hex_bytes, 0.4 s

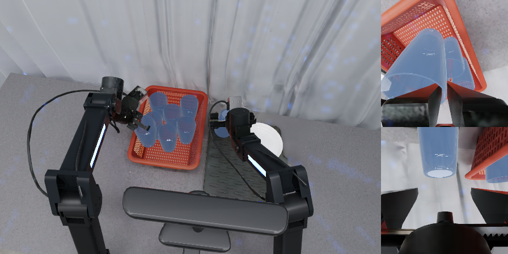R 161 884 562, -9 55 83, -100 -5 -8, 82. L -162 811 484, 29 90 34, -82 4 58, 6. Camera 1048, 2 87 50, 100 -2 0

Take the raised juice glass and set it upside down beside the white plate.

7EB8196AC6A5808A0200070C74669693379470AFFF
